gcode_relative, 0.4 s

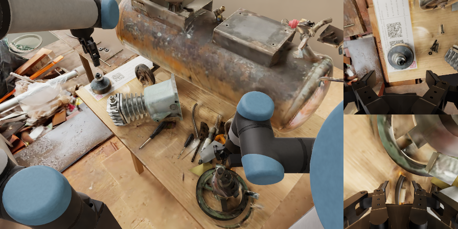R 291 -102 23, 5 2 -100, -29 96 0, 38. L 509 450 155, 0 -1 -100, -66 -75 0, 85. Camera -112 -17 729, 60 16 -79, 25 -97 -1

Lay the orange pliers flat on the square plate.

T1 G91 G1 X5.7 Y2.9 Z0.0
T2 G91 G1 X0.0 Y0.0 Z0.0 A0.0 B0.0 C0.0 S85.0
